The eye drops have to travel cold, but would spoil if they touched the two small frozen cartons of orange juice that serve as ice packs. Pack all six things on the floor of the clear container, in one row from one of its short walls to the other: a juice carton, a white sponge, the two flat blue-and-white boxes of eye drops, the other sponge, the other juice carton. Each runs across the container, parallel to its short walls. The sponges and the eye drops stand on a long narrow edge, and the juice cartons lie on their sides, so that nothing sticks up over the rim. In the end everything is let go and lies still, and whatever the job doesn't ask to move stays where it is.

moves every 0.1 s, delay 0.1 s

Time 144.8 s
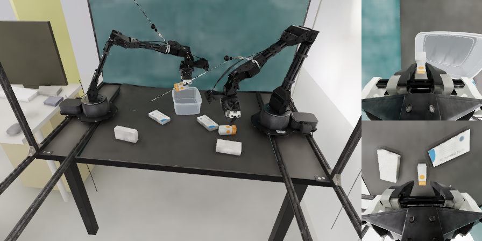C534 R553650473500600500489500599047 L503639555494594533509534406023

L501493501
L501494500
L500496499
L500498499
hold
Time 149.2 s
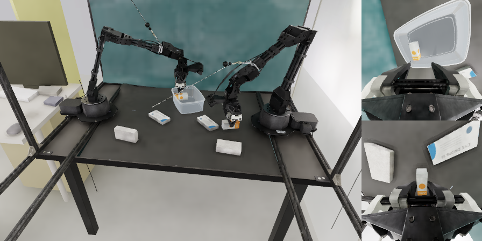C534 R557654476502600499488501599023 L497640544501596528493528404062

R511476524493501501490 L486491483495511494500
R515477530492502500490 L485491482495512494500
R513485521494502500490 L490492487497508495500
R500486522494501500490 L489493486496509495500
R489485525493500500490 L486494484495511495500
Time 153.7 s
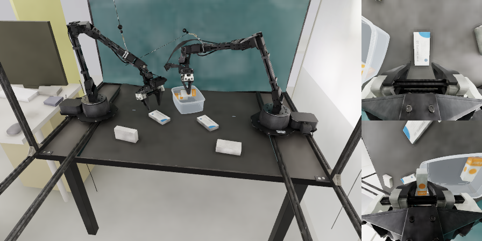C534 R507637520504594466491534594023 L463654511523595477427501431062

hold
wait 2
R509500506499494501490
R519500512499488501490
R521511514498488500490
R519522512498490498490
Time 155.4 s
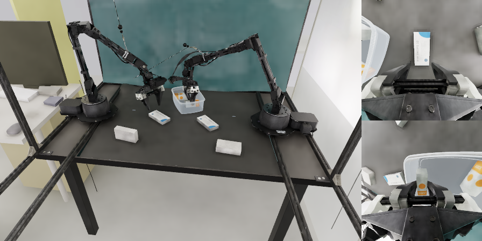C534 R512656525506594466475534590023 L463654511523595477427501431062

R499505487499503499490
R496504487499505499490
R495503487499507499490
R497503488499505498490
R497503488499504498490
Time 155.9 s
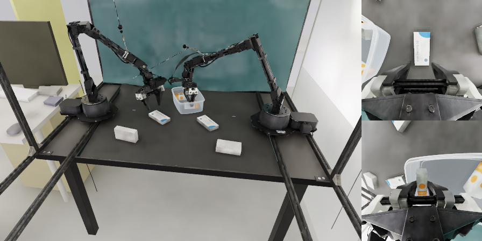C534 R511657523503594465481535592023 L463654511523595477427501431062

R496503488500505499490
R496503488500505499490
R496504490499505499490
R495506492499505498490
R496506494499505498490
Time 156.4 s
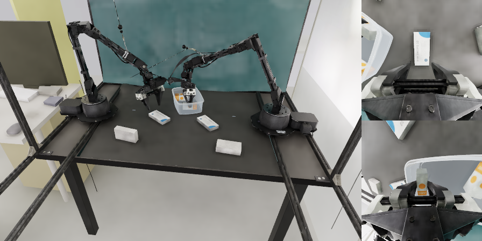C534 R509657521501594465488535593023 L463654511523595477427501431062

R497507494
R498507494
R499507495
R499507495
R499507495
R500506495
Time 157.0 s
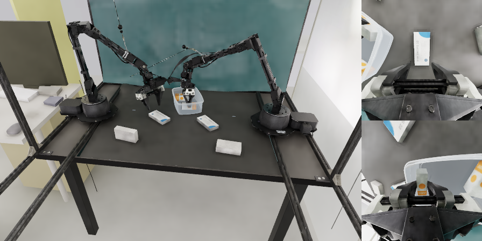C534 R508658521500594465492535593023 L463654511523595477427501431062

R500505496
R500503496
R500502498
hold
hold
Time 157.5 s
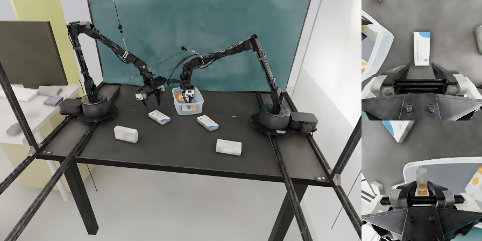C534 R508659519501593465492535593023 L463654511523595477427501431062

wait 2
R506504502500498499490
R510509505499496499490
R509508505500493500490
R507506506500493501490
R506504505500496500490
R505502505
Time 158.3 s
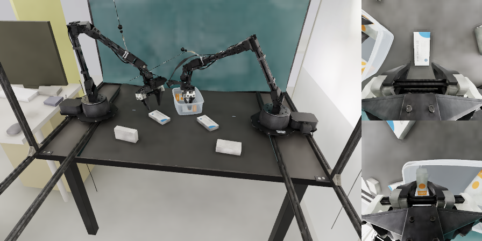C534 R508660520502593464485535592023 L463654511523595477427501431062

R505501504
R505502504
R505501505
R505501505
R504501504501499500514
R503501503500500500509
R502500502500500500506
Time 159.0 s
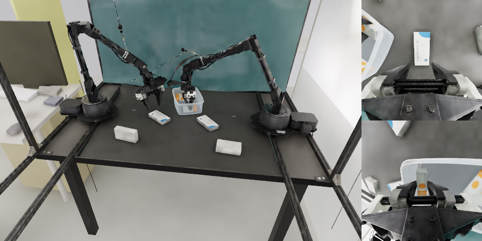C534 R509661520503593465483535592028 L463654511523595477427501431062

hold
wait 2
R499486506501500501500
R498473512502501502500
R497461516502501502500
R495455518502501503500
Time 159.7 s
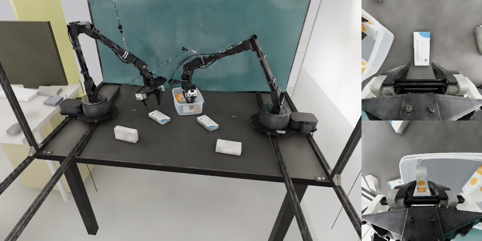C534 R511658522504593464484536592031 L463654511523595477427501431062

R491464522509501503508
R487475525516500503508
R485480529522500504505
R483478530524499505500
R481479531524499506500
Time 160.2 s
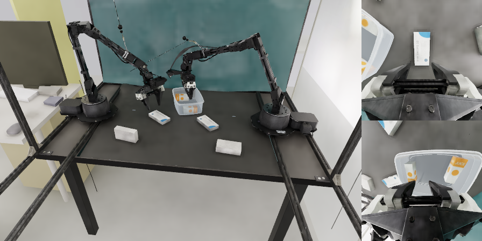C534 R509649533503598481484519597039 L463654511523595477427501431062

R481481532524500506500
R482486531523500506500
R483488527521500506500
R485489523518499505500
R488490513511499504500
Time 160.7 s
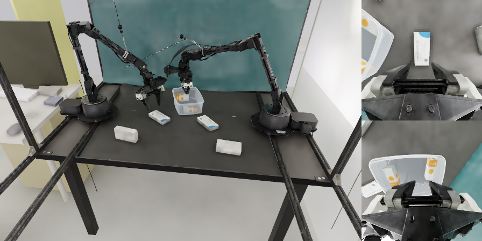C534 R504647546499599512483488598039 L463654511523595477427501431062

R490492509509500503500
R491494509509500503500
R490495509509500503500
R491498507507500503500
R493499507507500502500
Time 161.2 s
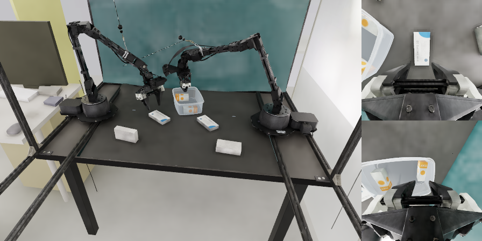C534 R502645552496597525483475595039 L463654511523595477427501431062

R493500506507500502500
R494502506506500502500
R494502503504500501500
R496502501
R496501499
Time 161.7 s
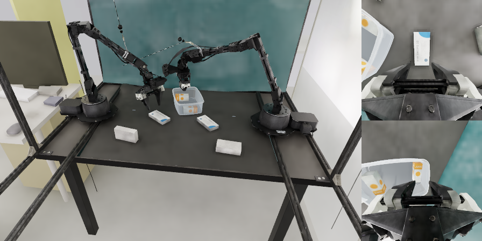C534 R501645555495595532484468593039 L463654511523595477427501431062

R495500498
R495500498
R496500498
R496499498
R497499500
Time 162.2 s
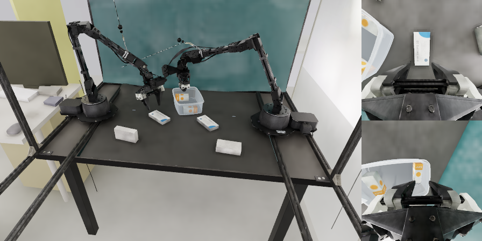C534 R500646554495594532484467593039 L463654511523595477427501431062

R498499501
R498499501
R498499500
R499498500
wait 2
R500506503500499509500
R500513505499499517500
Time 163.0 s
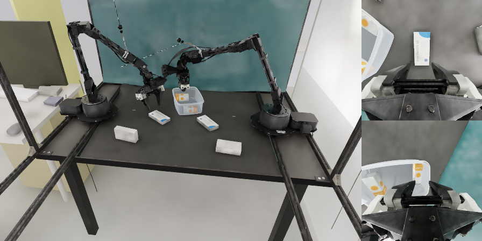C534 R499647554493594533484467593039 L463654511523595477427501431062

R503522505499500513500
R507523507499501506500
R507522503
R506522500
R507524499
